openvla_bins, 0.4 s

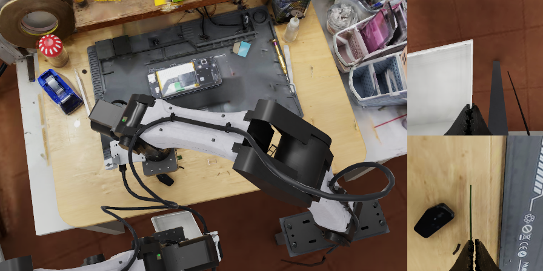R -85 49 857, 6 29 95, -18 -94 30, 5. L -49 247 874, 15 10 98, 24 96 -14, 2. Camera 868, -5 -29 -96

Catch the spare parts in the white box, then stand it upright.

128 128 128 128 128 128 1 128 119 130 127 128 128 2
